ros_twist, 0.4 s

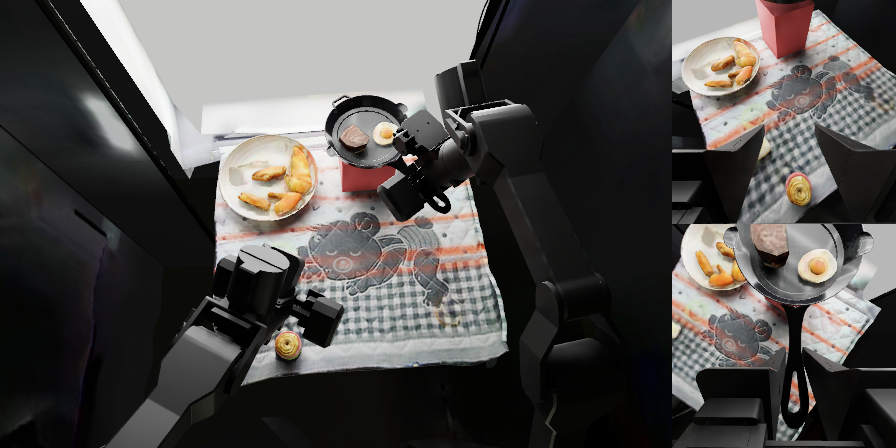R 490 -159 148, 31 21 -93, 56 -83 0, 17. L 345 50 118, 55 -32 -77, -49 -87 0, 58. Camera 150 -5 765, 41 -2 -91, -8 -100 -1

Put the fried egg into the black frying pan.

right_twist: {linear: {x: 0.012, y: -0.001, z: -0.031}, angular: {x: 0.00, y: -0.01, z: 0.01}}
right_gripper: {position: 0.000}
left_twist: {linear: {x: 0.000, y: 0.000, z: 0.000}, angular: {x: 0.00, y: 0.00, z: 0.00}}
left_gripper: {position: 0.059}
